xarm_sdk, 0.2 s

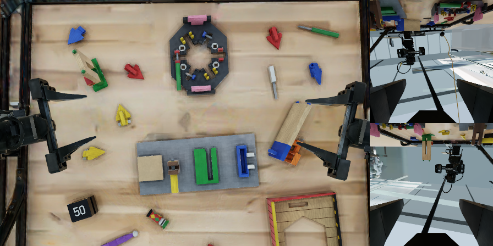R 38 -221 188, 22 97 -7, -98 22 -3, 80. L 51 218 184, 22 -97 -8, 98 21 7, 80. Camera 3 -4 870, 5 3 -100, 0 -100 -3
right.set_servo_cartesian([37.7, -221.2, 187.7, -159.6, 85.4, -82.2])
right.set_gripper_position(850)
left.set_servo_cartesian([50.8, 217.8, 183.6, 139.0, 84.0, 61.4])
left.set_gripper_position(850)

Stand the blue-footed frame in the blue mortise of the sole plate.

right.set_servo_cartesian([35.8, -219.1, 174.5, -135.8, 76.3, -56.6])
